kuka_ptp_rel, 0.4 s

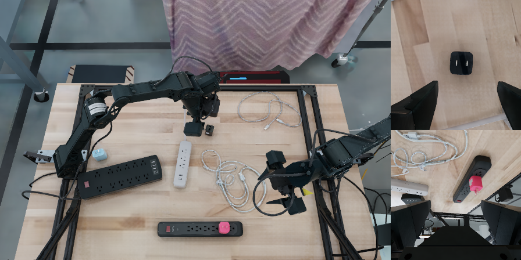R joints 26 56 43 -37 7 9, -103 -202 176, -17 62 -77, -97 -26 1, 71. L joints 23 130 112 -56 11 34, 170 -16 97, -7 -32 -95, -98 21 0, 54. Camera -305 16 1047, 42 0 -91, 0 -100 0

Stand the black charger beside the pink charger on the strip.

R: GRIP(72.2)
L: PTP_REL {A1 0.14, A2 4.57, A3 1.45, A4 2.71, A5 1.25, A6 2.36}
L: GRIP(55.8)
